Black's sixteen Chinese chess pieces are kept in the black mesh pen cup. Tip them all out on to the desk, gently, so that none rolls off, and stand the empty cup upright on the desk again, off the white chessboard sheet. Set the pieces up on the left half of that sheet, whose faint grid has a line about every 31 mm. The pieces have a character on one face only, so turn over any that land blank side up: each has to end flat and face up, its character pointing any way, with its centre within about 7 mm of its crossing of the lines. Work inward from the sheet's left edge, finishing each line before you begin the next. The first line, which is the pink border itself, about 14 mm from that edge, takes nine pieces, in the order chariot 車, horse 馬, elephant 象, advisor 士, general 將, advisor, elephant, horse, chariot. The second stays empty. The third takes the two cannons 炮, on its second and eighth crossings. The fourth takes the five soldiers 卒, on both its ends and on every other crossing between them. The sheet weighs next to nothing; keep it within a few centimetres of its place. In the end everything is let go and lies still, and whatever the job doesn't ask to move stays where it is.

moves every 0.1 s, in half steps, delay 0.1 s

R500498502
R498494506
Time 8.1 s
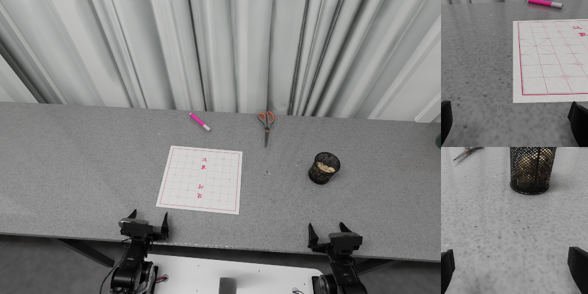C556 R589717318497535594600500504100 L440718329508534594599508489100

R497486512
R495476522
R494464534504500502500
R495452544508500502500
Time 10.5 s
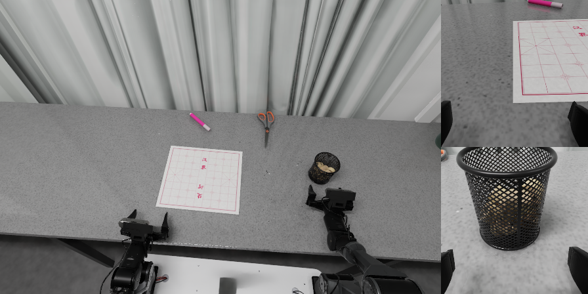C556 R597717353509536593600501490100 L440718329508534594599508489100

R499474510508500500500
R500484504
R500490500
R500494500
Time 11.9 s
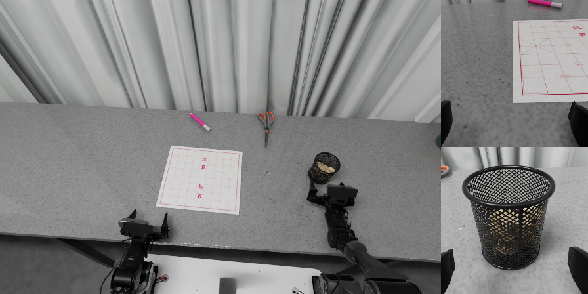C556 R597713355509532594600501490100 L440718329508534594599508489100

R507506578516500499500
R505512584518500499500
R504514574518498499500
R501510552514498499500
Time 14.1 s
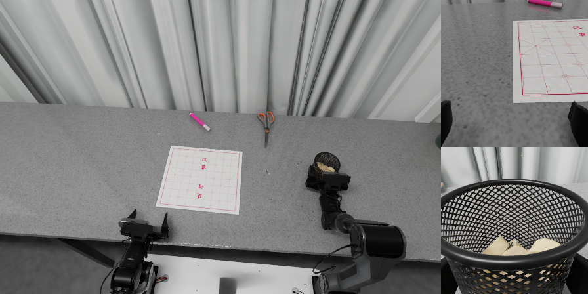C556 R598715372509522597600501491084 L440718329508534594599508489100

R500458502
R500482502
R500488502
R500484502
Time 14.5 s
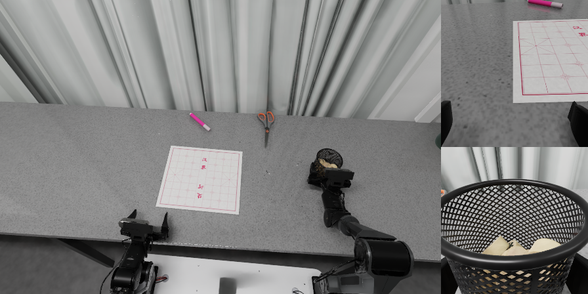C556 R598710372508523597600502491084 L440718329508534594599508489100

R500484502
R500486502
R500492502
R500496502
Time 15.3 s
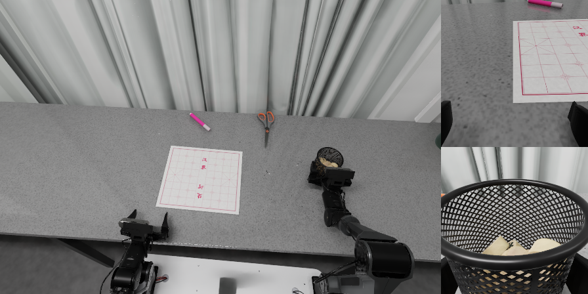C556 R598708372508521597600501491084 L440718329508534594599508489100

R470496506496488496490
R441494514492476494490
R437494512490476495490
R423496511488470493490
R416498507483468491490
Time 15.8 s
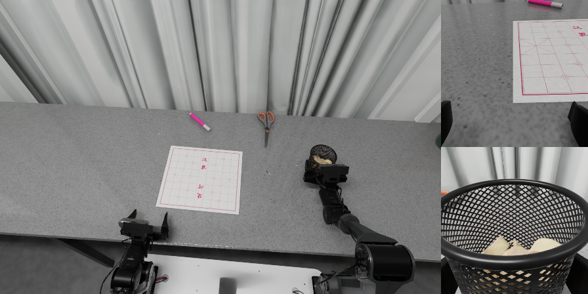C556 R591707374499525597600498501084 L440718329508534594599508489100

R432500504487474491490
R430498498485474487490
R424498497483472483490
R421496493481470477490
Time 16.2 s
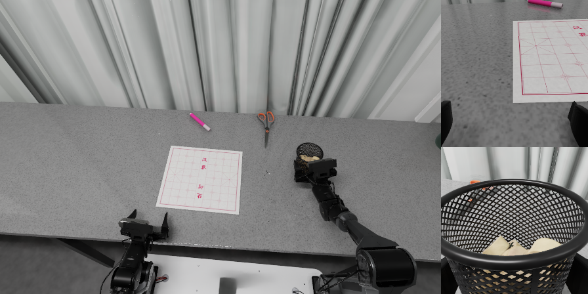C556 R579706375486532594598492517084 L440718329508534594599508489100

R423498489480470473490
R437502486480476469490
R447502485480480465490
R459506486480484461490
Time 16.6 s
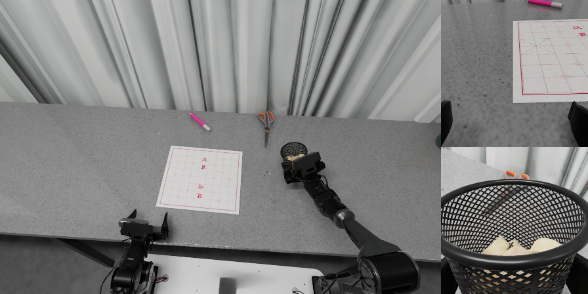C556 R567704374477544587591479535084 L440718329508534594599508489100

R469508488479488455490
R481510491481492453490
R494512496483498453490
R504516502485502453490
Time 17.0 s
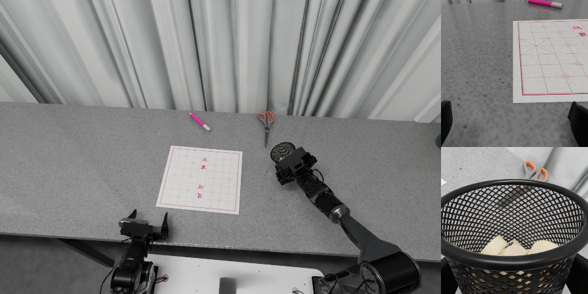C556 R561703373480556581580462546084 L440718329508534594599508489100

R512522505485506453490
R519528509485510451490
R523528511487514449490
R527528514491516446490
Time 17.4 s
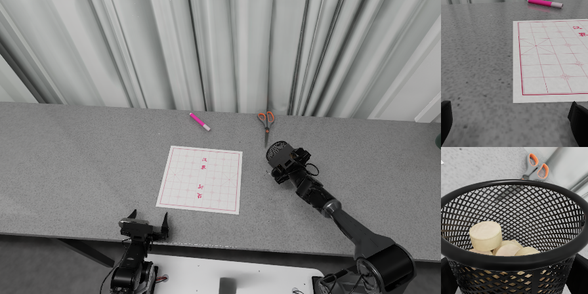C556 R559703375492562578569447549084 L440718329508534594599508489100

R531524516493518446490
R533522520495520446490
R535518520499520444490
R535514520502522442490
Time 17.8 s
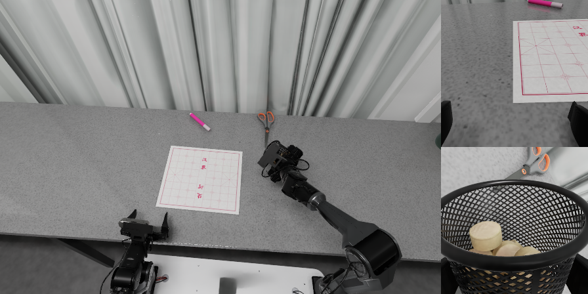C556 R558706378508564576556434549084 L440718329508534594599508489100

R535508520504522440490
R537502516503514444490
R541496512501506450490
R543492509497500452490
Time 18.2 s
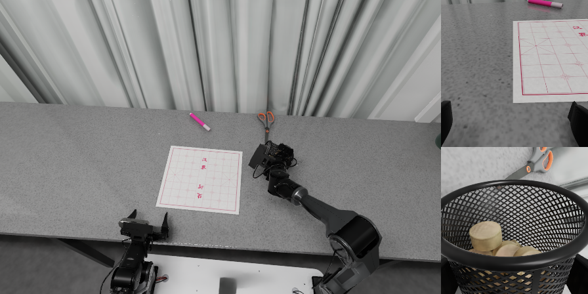C556 R555710382521561576541424550084 L440718329508534594599508489100

R543492507497498450490
R543490507497498452490
R543490507497498452490
R543488507497498454490
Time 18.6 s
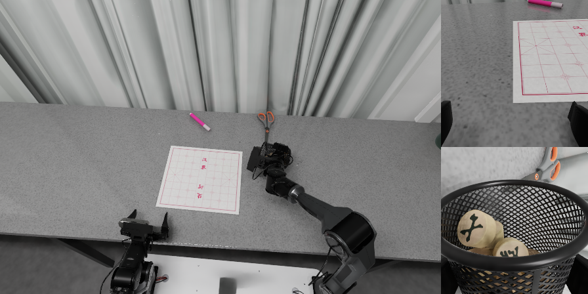C556 R554712384522561576523421557084 L440718329508534594599508489100

R543488507497498454490
R539488508495496450490
R537488510493492446490
R537484508495494448490
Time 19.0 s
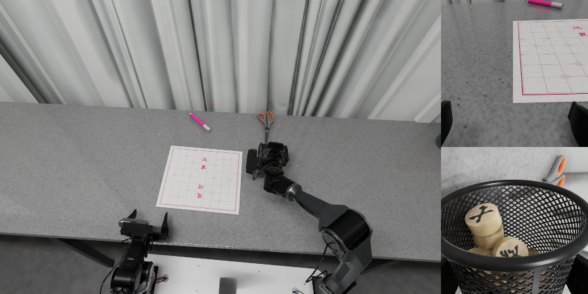C556 R553713386522561576504421562084 L440718329508534594599508489100

R540482504495498454490
R559482486498504460490
R576482469498510462490
R590482456498512464490
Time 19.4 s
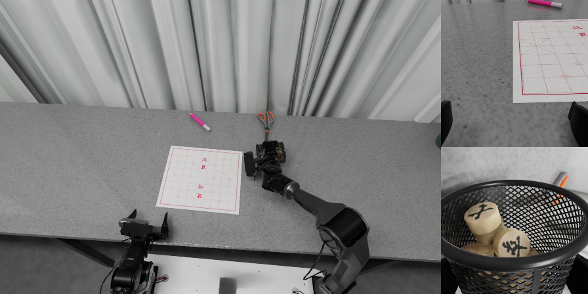C556 R552713387522561576485425564084 L440718329508534594599508489100

R597478452498514464490
R601474452498514462490
R603476452498514462490
R603478450498512460490
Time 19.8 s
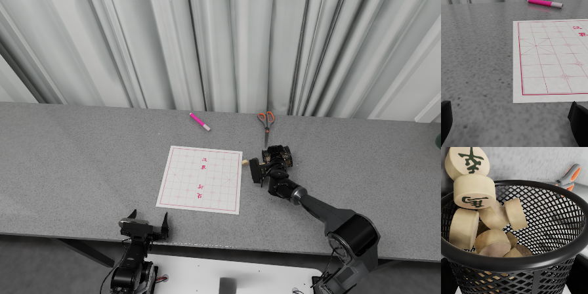C556 R558712381525562575477429566084 L440718329508534594599508489100

R603480450496512460490
R601482450496512460490
R601484450496514460490
R601488448496514460490
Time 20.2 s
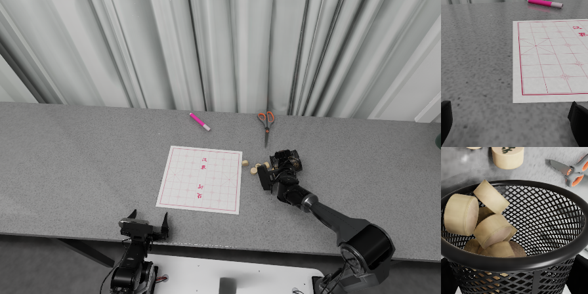C556 R565711374527562574469433567084 L440718329508534594599508489100

R603488448495514458490
R603488446495514458490
R601488446495514458490
R601490446495514458490
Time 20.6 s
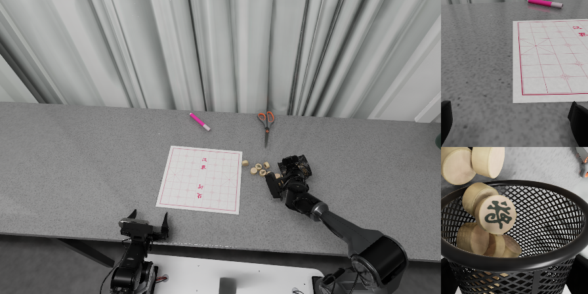C556 R572710367531561573461438568084 L440718329508534594599508489100

R601492446495514456490
R601494446495514456490
R601494446493514454490
R601494446491514454490
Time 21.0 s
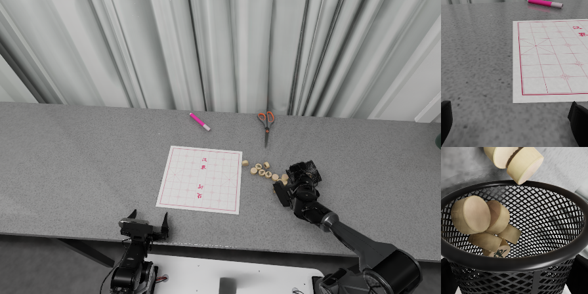C556 R579709361534559573454443568084 L440718329508534594599508489100

R601494444491514454490
R595494454489510451490
R588494465489506447490
R582494471489502445490
